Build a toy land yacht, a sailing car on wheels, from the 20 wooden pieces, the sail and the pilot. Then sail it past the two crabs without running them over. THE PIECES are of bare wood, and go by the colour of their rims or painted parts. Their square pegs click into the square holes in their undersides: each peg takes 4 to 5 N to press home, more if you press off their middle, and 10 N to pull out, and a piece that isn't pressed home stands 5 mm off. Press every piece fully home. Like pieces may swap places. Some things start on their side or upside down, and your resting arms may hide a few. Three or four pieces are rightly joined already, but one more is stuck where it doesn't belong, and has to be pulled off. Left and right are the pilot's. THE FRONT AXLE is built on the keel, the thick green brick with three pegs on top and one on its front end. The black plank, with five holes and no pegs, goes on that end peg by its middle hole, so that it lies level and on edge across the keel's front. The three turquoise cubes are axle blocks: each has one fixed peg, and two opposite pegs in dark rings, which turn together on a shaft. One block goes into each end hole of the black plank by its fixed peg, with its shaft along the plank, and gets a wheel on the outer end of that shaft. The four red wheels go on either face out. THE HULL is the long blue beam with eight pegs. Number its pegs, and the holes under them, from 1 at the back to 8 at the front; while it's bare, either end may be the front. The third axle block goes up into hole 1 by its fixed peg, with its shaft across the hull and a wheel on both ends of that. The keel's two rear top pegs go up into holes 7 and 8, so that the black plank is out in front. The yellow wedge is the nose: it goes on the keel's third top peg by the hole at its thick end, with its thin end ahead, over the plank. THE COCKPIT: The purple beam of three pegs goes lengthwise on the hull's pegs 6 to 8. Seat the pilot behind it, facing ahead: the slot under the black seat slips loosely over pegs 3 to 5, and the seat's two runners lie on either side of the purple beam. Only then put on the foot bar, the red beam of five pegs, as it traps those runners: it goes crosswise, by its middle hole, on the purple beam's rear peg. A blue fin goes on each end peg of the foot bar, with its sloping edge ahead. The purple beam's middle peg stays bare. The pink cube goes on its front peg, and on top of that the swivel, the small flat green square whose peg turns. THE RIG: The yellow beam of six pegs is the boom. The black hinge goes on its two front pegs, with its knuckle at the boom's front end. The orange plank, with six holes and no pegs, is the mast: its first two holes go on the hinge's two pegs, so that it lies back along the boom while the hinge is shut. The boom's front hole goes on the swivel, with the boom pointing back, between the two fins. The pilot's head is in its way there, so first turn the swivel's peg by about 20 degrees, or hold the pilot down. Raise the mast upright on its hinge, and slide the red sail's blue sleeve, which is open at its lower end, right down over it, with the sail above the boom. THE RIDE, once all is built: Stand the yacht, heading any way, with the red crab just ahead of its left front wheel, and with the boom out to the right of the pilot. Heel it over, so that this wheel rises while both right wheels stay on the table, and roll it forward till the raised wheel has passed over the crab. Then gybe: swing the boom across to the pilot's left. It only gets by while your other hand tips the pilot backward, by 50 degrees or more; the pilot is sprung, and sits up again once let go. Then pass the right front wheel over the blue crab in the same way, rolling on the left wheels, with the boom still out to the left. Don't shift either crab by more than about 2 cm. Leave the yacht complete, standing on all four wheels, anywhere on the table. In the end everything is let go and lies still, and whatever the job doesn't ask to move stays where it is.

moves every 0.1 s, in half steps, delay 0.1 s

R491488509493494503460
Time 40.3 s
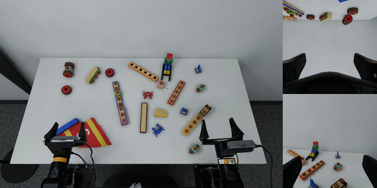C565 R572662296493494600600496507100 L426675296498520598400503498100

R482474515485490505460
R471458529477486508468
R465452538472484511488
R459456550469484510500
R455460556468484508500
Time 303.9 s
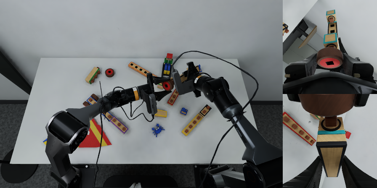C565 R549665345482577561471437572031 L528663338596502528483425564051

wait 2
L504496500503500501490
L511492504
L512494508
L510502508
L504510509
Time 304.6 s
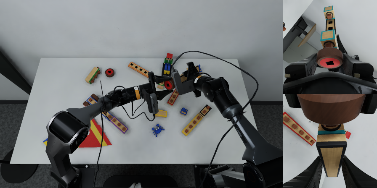C565 R549665345482577561471437572031 L529661338596500526482425563051

L501512506
L501510506
L500508504
L500508504
L498508505
L498508505
L498508505
L498508505
L498508505
L498506505
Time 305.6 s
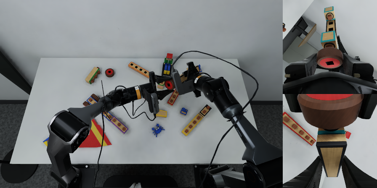C565 R549665345482577561471437572031 L530662339596500527483425563051

L499504503
hold
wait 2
L500502504
L501506506
L501504506
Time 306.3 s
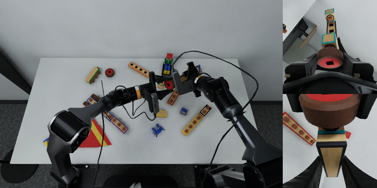C565 R549665345482577561471437572031 L530662339596501527483425564051

L500502504
hold
hold
hold
hold
hold
hold
hold
L498498501502500499490
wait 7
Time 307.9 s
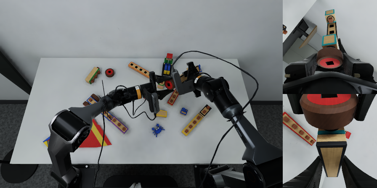C565 R549665345482577561471437572031 L530663340596502527483424563051

hold
L497498499
hold
hold
hold
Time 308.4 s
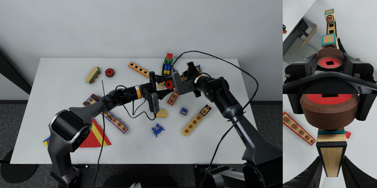C565 R549665345482577561471437572031 L530663340596501527483424563051

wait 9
L501498502
L501500502
hold
L502500504
L504500505
L504502505
L505502506
L505502506
L505504506
L505504506
L505504506
L503504507
L502506505
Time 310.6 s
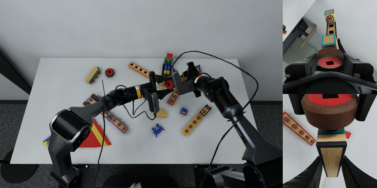C565 R549665345482577561471437572031 L530663340596501527483424563051

L502504505
L502504505
L502504505
L502504505
L502506505
L502504504
L502504504
L502504504
L502504504
L501504502
L501504502
L501504502
L501504502
L501504502
L501504502
L501504502
hold
